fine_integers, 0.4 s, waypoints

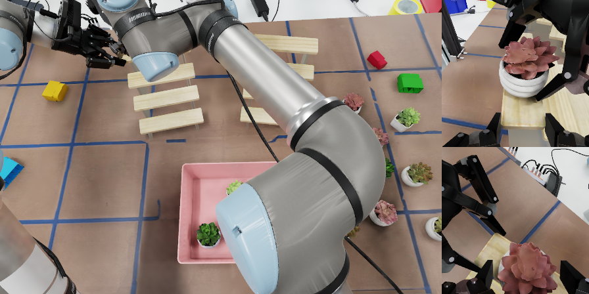R 755 230 208, 45 20 -87, 66 -73 17, 77. L 744 283 177, 13 -76 -64, -98 -17 0, 51. Camera 165 -18 802, 41 3 -91, -1 -100 -4
75516,22977,20829,-27991,-11426,-8013,7660,74369,28310,17716,18670,-15651,8728,5139

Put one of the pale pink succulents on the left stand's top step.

70233,16193,28281,-27989,-11426,-7998,7737,74361,28311,17715,18674,-15659,8726,1132
